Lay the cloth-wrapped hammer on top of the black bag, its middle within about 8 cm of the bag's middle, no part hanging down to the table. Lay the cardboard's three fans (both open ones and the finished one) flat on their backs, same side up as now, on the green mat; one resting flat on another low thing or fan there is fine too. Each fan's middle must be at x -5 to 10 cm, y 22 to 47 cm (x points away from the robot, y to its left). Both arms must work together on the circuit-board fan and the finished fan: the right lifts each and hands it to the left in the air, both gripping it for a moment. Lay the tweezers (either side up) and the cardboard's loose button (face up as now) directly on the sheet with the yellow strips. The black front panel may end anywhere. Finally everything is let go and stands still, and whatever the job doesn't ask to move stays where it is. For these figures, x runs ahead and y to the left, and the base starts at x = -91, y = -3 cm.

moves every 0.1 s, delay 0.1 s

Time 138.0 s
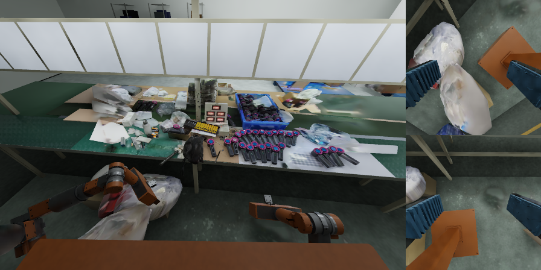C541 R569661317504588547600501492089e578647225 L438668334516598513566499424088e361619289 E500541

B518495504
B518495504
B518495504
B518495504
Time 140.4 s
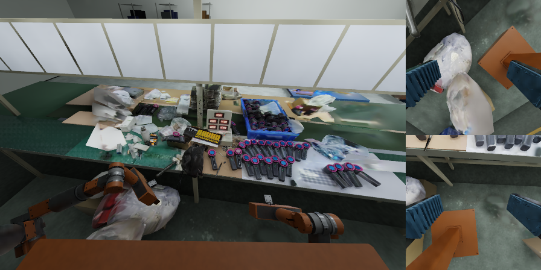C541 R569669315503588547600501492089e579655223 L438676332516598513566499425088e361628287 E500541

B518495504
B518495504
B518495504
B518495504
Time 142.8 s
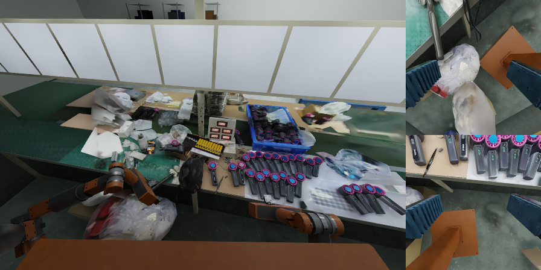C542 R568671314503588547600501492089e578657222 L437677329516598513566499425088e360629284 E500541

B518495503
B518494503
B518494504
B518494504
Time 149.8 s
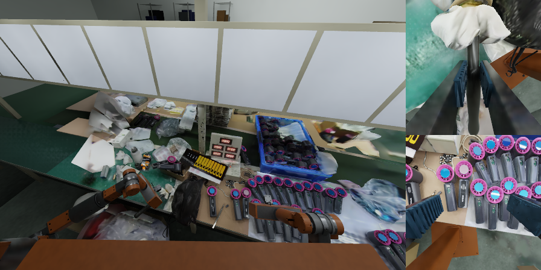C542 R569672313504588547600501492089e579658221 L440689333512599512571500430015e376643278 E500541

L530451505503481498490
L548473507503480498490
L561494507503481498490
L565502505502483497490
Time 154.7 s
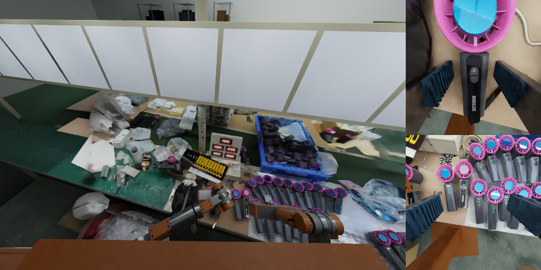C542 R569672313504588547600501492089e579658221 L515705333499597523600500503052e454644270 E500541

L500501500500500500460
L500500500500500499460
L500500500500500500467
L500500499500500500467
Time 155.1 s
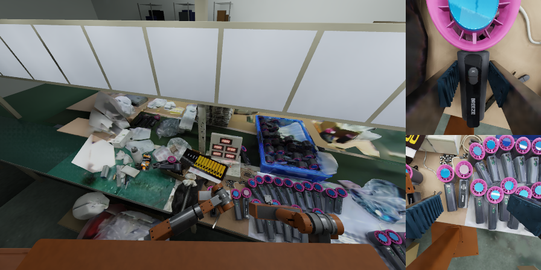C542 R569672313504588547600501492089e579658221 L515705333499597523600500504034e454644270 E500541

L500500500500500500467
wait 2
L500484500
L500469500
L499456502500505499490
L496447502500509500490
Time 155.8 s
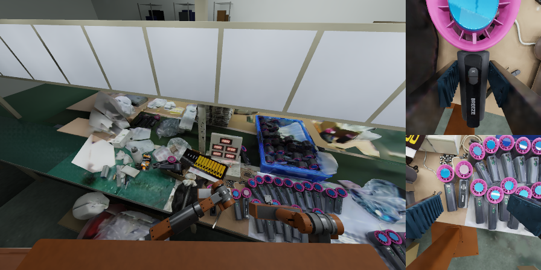C542 R569672313504588547600501492089e579658221 L514694333499598522600501500034e455643271 E500541

L491443503501510500490
L488441505501512499490
L472454508500511499490
L456465511500510499490
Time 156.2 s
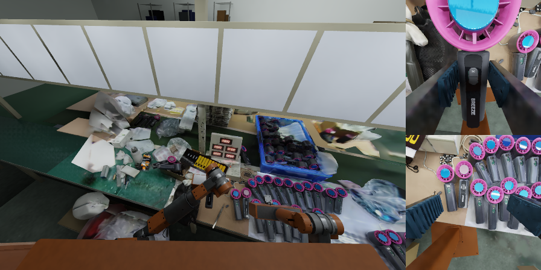C542 R569672313504588547600501492089e579658221 L507670334504598522598500483034e452642277 E500541

L445482511501508500490
L441494512501505500490
L439499511500505501490e452510511
L439500512500505500490e449508510
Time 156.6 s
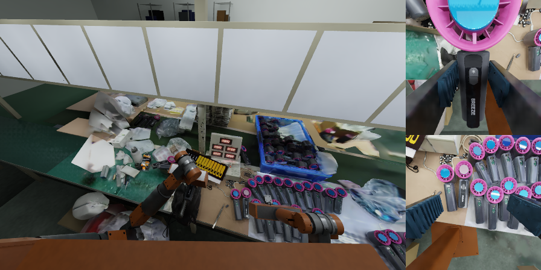C542 R569672313504588547600501492089e578658221 L483665339507598521596499472034e436645282 E500541

R491504501501498500489 L438500513500505500490
R482508503501497500489 L438501512500505501490
R473514503501496500476 L440509511501505501490
R467517504501496500479 L441517510500506500490
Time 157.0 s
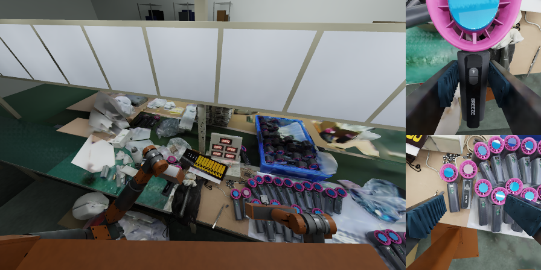C542 R562675315502587549600500495070e578658219 L457666344508597521593500463034e414648283 E500541

R469521506501495500471 L450533508499504500490
R472524509501495500478 L460545507500502501490
R481525510500497499488 L473554502
R488525511 L483559501
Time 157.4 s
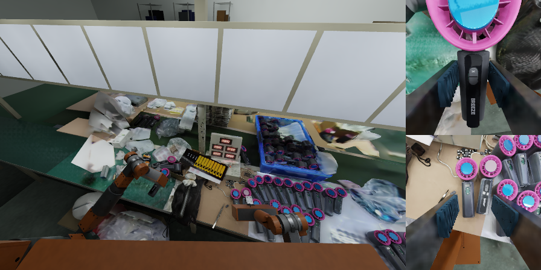C542 R551686319500587550600500501043e576657217 L440684348510597522591500459034e397650276 E500541

R494521510 L489549499e482504481
R498516509500499500500 L493537498499501501490e486502488
R499508505 L496519500
R500502501 L498505499
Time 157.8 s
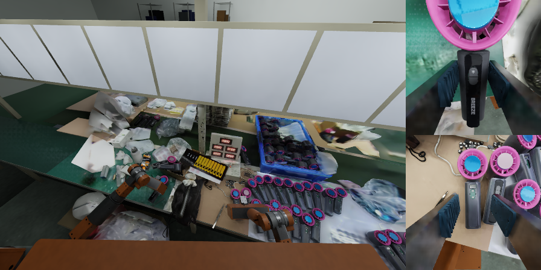C542 R549692323499587550600499502041e576657218 L437701347509598519591500457034e391652270 E500541

hold
hold
R499509505500501501500 L500505501
R497518510501502501500 L500510501
R499522511 L500510499
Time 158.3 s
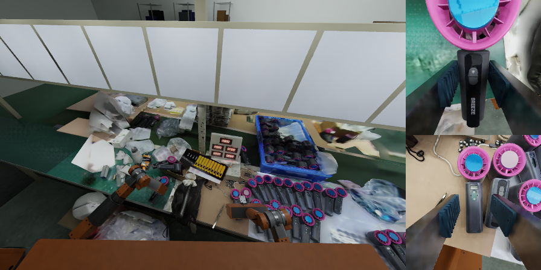C542 R548696325499586551600501501041e577658219 L437702348510597520590500457034e391652269 E500541

R500523512 L500508499
R501518510 L499506500
R500512507 L499505500
R500509505 L500504500
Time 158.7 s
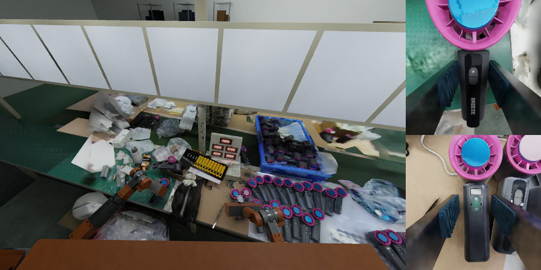C542 R548704329499586551600500501041e578658221 L437706348509598520590500457034e391653268 E500541

R500508504 L500504500
R500504502500500500460 L500503500500500500519
R500501501500500500460 L500501500500500500519
R500500500500500500467 L499501499500500500515
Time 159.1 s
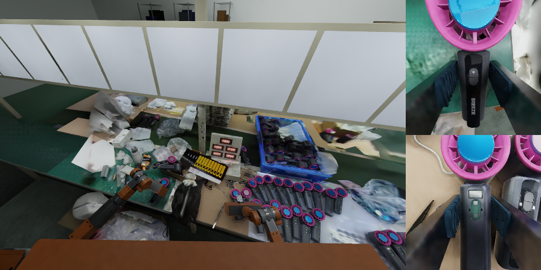C542 R548706330499586551600500501035e578658222 L437706348509597520590500457050e391653268 E500541

R500500500500500500467 L500500499
R500500500500500500467
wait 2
R500487500 L498486498
R500474500 L497473495
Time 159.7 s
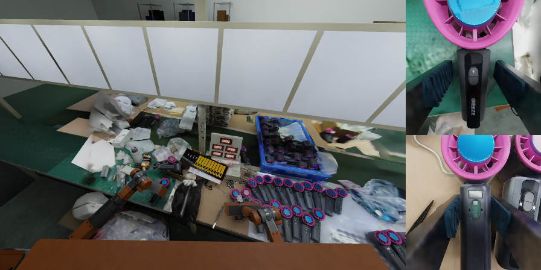C542 R549705330500587550600500501035e577658223 L436705347509598520590500457052e391653268 E500541

R499460502500498500490 L499460493501502499500
R497450501500496500490 L500451491501504498500
R492459501501490501490 L504452494503512494510
R487471501501484501490 L508455495505519491510
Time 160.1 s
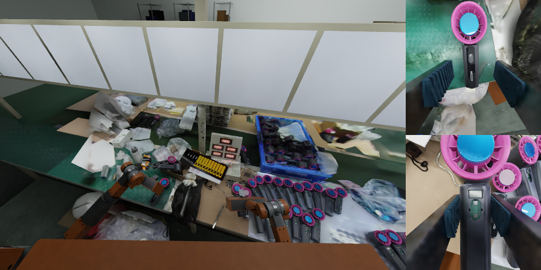C542 R546687330494587550600501510035e576658228 L437685343516597520585496448059e387650271 E500541

R487479500501480499490 L509457495505520491511
R486483500501478499490 L510457495505521492508
R487486500500479500490 L514460495505521492511e481485516
R485487499500478500490 L521465495505521491509e485486517
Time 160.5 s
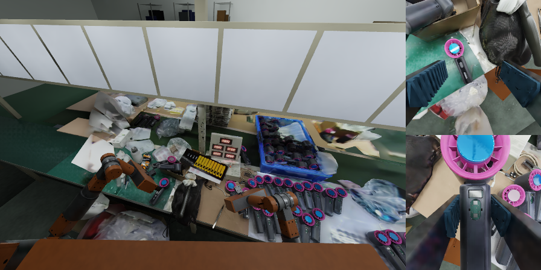C542 R540679329479587545591501541035e582659237 L443667340536592518563490423075e380646276 E500541

R485487499501478499490 L528471495505521491506
R485487499501478500490 L534475494505521492500
R484487499500478500490 L543480493504521492500
R485486500500478499490 L550485493504521491500
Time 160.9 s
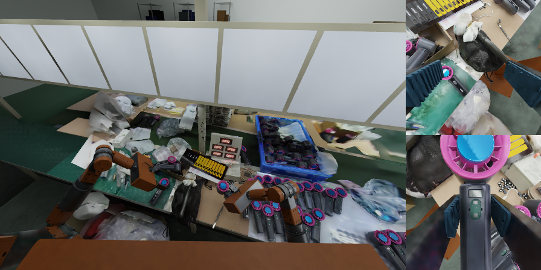C542 R533674328465587535571501570035e587659248 L458656337553585510533490406080e381642283 E500541

R484486500501478500490 L555489493505521491500
R484486500501478500490 L558492492504521491500
R484486499500478500490 L559492491504521491500
R484486499500479500490 L559492492504521491500
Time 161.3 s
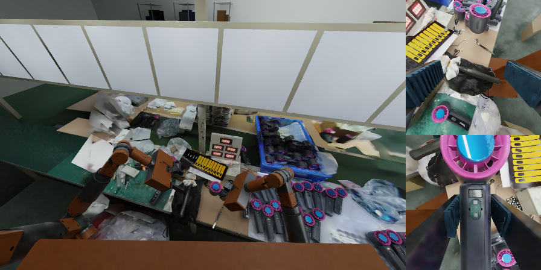C542 R525668327455587521543501590035e589656261 L483652334565576496499495400080e392641290 E500541

R487489499500482500490 L549493493503518492500
R489491500501485500490 L538494495503514494500
R494495501501493499490 L520497498502507497500
R499498501 L505498500e499497504
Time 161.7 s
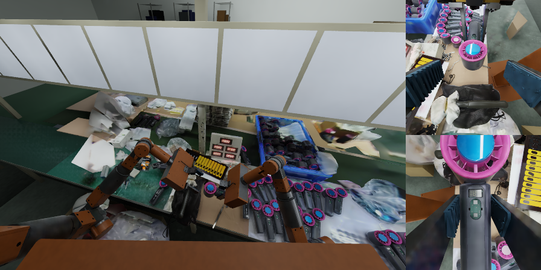C542 R521665326452587511523500597035e588653269 L500650331569570484478500402080e401640295 E500541

Le496497502
hold
hold
hold
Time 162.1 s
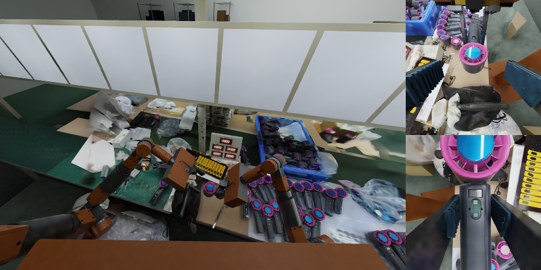C542 R521665326452587511523500597035e588653270 L500650331569570484478500402080e402640296 E500541

L510509498
L520519496500500501500
L523522493
L523522493
L518518494
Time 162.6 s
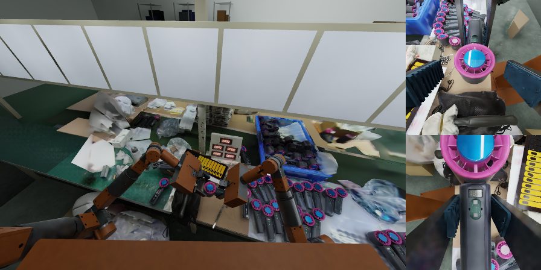C542 R521665326452587511523500597035e588653270 L509659330569571485479500402080e406641293 E500541

L513513496
L506506498500500500460
L501501499499500500460
L500500500500500500460
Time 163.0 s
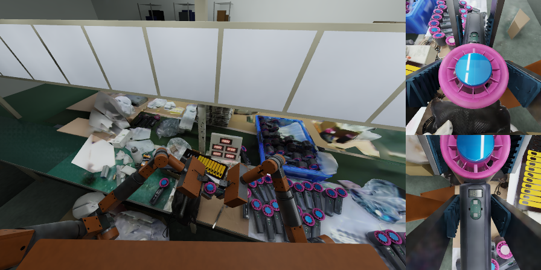C542 R521665326452587511523500597035e588653270 L512662328569571484478499402058e409643292 E500541

L501499500500500500460
L500500500500500500460
L500499500500500500460
L500500500500500500460
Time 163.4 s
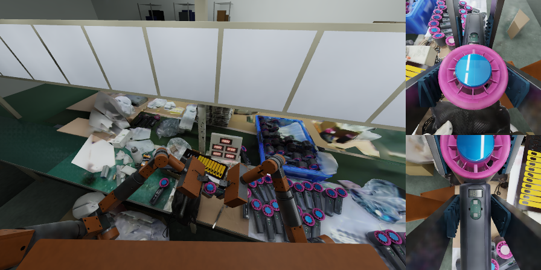C542 R521665326452587511523500597035e588653270 L512662329569571484478499402057e409643292 E500541

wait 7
R500500500500500500517
R500500500500500500517
R507488498500499500512 L484499503
R513476497 L467498507
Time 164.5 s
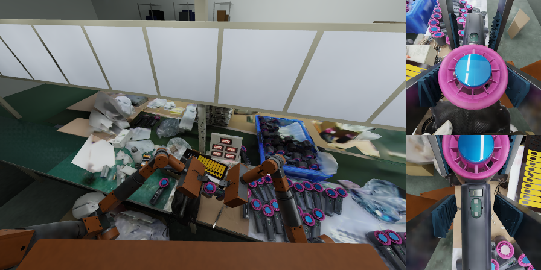C542 R522663325452587511522500598051e589653270 L510662328569571484478499402057e405643291 E500541

R516481496500506500500 L451498511500496500490
R519490494500512500500 L441498513500492500490
R520504490500518501500 L437501512500485500490
R521515488500524501500 L437502510500479500490
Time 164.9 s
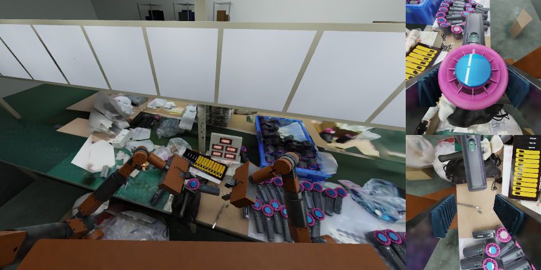C542 R530658323454587519539500592051e590654266 L486661334571571494491500400057e390644284 E500541

R521519486500525500500 L437504507500477501490
R521519485500525500500 L437503507500477501490
R521519484499525500500 L438502507499478500490e462501456
R521519485499524500500 L438503508499477500490e465498456
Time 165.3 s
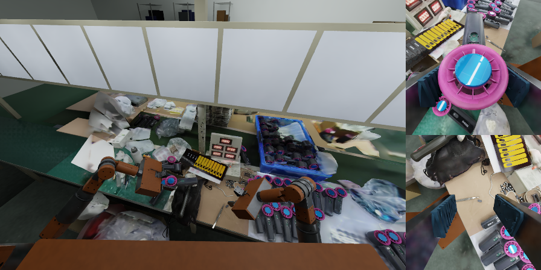C542 R539666318465586536572500569051e591659245 L459661339568571518526499404057e373647266 E500541

R520519484500524500500 L439508507500477500490
R520520484500525500500 L442512505500477500490
R520520484499525500495 L448521503499476501490
R519520485499525500495 L453529503499476500490
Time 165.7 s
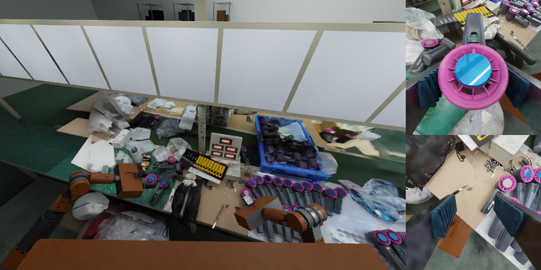C542 R549674312482586547594500535048e589659224 L433667343556571542560501420057e368648245 E500541

R516520488499524500500 L462539501499476499490
R514520490499524501500 L468547499499476500490
R513525496499522501500 L476552497499478499490
R512530501499519500500 L480554497500479499490
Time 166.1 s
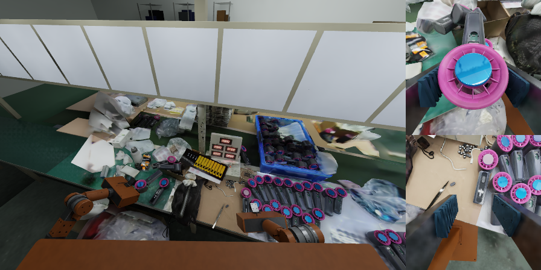C542 R557683310500586551600501498047e582656209 L418686344538571560584501446057e379653226 E500541

R508527505500514500500 L490545496499487500490
R503523507499510500500 L499535497499494499490e514502490
R501512505499505500500 L500517500e502500496
R499502501 L500504499
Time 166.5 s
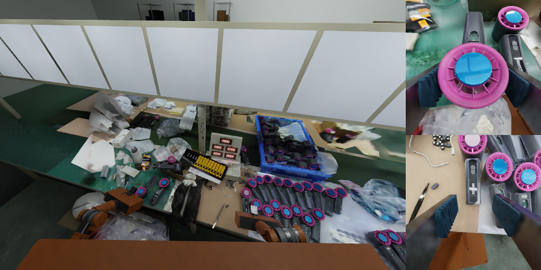C542 R559693312509587549598500482047e578655206 L414701343530571564591500458057e389656217 E500541

hold
hold
R500509506500501499500 L500503500
R501518511 L500506500
R501522512 L500505499
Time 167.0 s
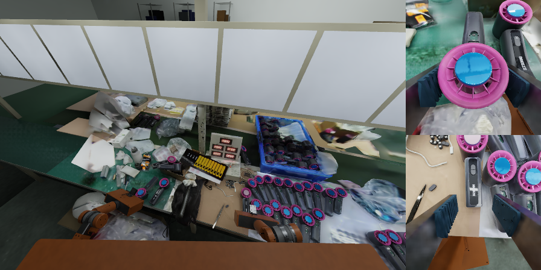C542 R559696314509586550598500481047e578655207 L414702343529571564591500458057e389656217 E500541

R503522512 L500504499
R503517509 L500504500
R502512506 L500503500
R501509505 L500503500
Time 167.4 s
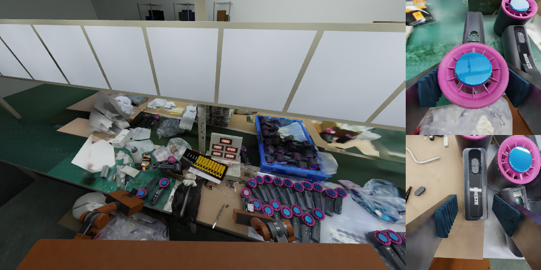C542 R559704318509586550598500481047e579656210 L414703343529571564591500458057e390656217 E500541

R501507504 L501504500
R501504503500500500460 L501502500500500500514
R500501501500500500460 L500500500500500500512
R500500500500500500465 L500500500500501500509
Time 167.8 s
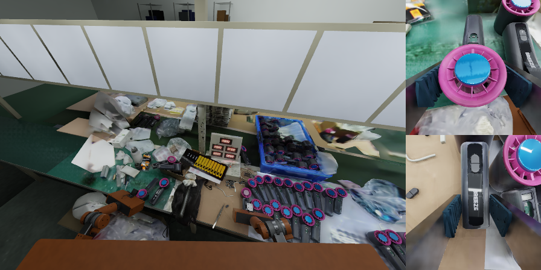C542 R559706320509586549598500481035e579656211 L414704343530571564591500458069e390656217 E500541

R500500500500500500467
R500500500500500500467
R500500500500500500467
hold
R500487500 L496492492
R500474500 L493484484
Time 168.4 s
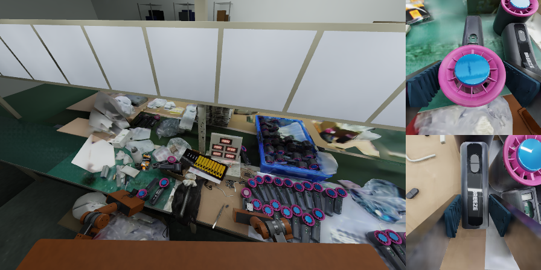C542 R560704319510587548598500481035e579656212 L415702342531570564590500457069e388655215 E500541

R498459502501498500490 L492474478
R497449502501496500490 L493466475
R493460503501489500490 L511462487500510500500
R489472504501483501490 L529460500500518500500
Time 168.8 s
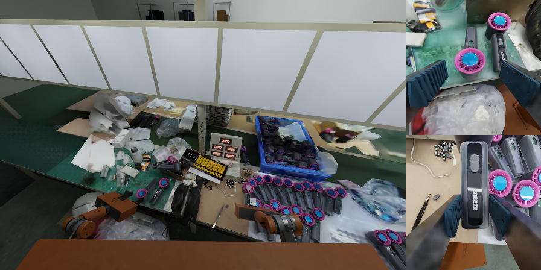C542 R557686320504587550600500491035e578657217 L414689333534571561588499452069e382652213 E500541

R491481503500480500490 L533457508501519501506
R490485505501478499490 L535458510501519501506
R489488504501478499490 L537459510501520501505e470492559
R488488503500478500490 L538460510501520500500e475489563
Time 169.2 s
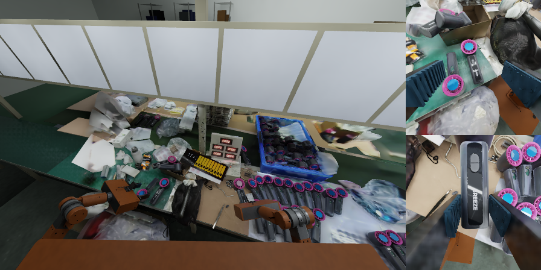C542 R552680320488587548597500525035e586659225 L431671336551571549569499428076e370650232 E500541

R489488504500478500490 L540464508501520500505
R489488505501478500490 L544467506501520501500
R488488504501478500490 L547473502501520501500
R488488504501479500490 L549477501501521500500
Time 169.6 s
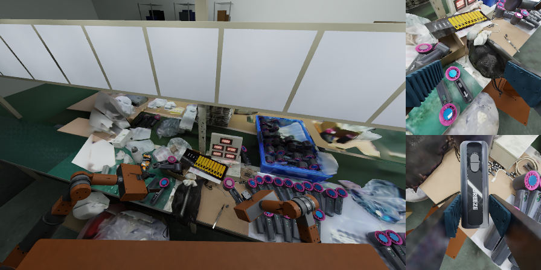C542 R546675321471587541582501557035e593660237 L450657337563571531544500410080e367646258 E500541

R488488504501479499490 L552484498501521500500
R487488504500478499490 L553487496501521500500
R487488504500478500490 L554490494500521500500e525488547
R487488504501478500490 L554491495501520500500
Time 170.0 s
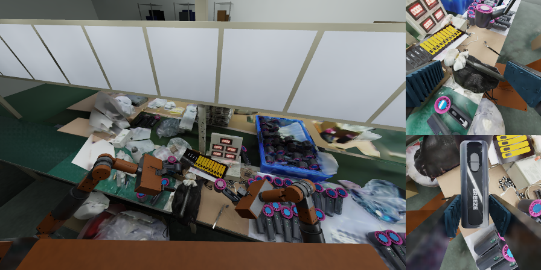C542 R540670322459587529558501581035e598658250 L474653335570571509512500401080e377642280 E500541

R488488504501478500490 L553491494501520500500
R488487504500478500490 L553491493500520500500
R489489503500482500490 L543493495500516500500
R491491504501485500490 L533494497500512499500
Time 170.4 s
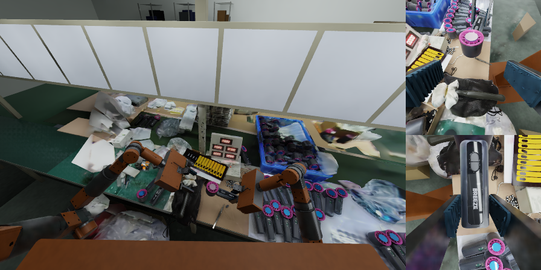C542 R535665323452587514530500595035e599655263 L495650332570571489484500401080e390637295 E500541

R495496502500492500490 L517497498500506500500
R499499502 L504499500
hold
hold
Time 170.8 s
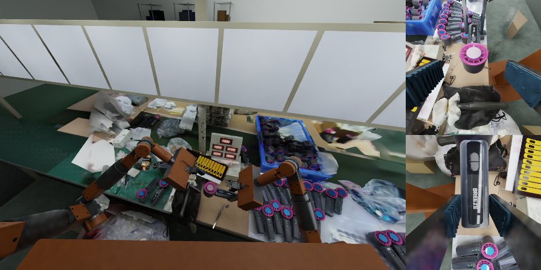C542 R534664323452587511522500597035e599654267 L500649331569571485479500402080e397636299 E500541

hold
L509510498
L519520495500500499500
L523524493
L523525493
L518518494
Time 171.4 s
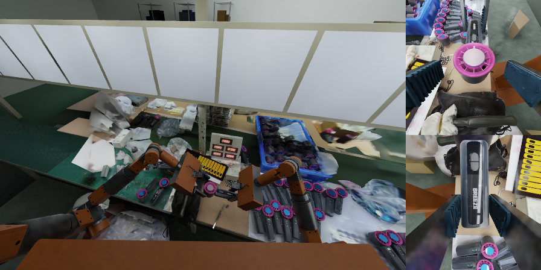C542 R534664323452587511522500597035e599654267 L509659329569571485479501402080e401639296 E500541

L513512495
L507506498499500500460
L502502499499500500460
L500500500500500500460
